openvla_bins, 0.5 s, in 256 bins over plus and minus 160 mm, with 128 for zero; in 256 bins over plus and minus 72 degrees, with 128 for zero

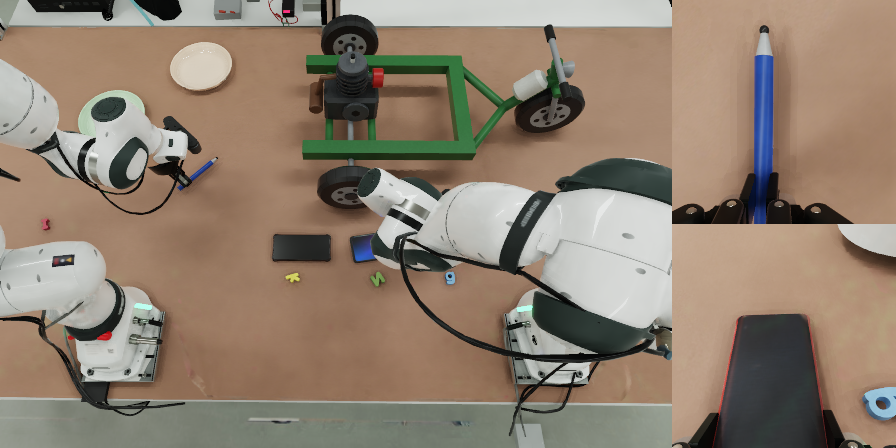R 293 44 1060, 65 37 66, -17 92 -36, 76. L -426 -121 1127, 8 31 95, 73 63 -27, 12. Camera 1026, 0 -38 -92

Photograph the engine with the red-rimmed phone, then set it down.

128 128 130 128 128 128 172 128 129 130 128 128 128 1
